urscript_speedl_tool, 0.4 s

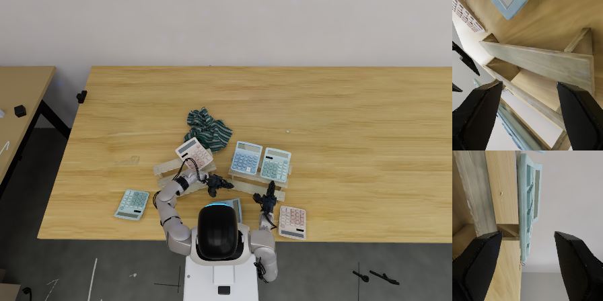R 206 1063 451, 24 -1 97, -2 -100 -1, 45. L 13 1108 470, 80 60 5, -51 63 59, 46. Camera 1192, 0 86 51, 100 0 0

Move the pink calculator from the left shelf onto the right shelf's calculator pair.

speedl(in_tool([-0.017, -0.010, -0.003, 0.19, 0.09, -0.13]), a=5) # right
rq_move(115) # right
speedl(in_tool([0.005, 0.043, -0.033, 0.04, -0.61, -0.35]), a=5) # left
rq_move(115) # left
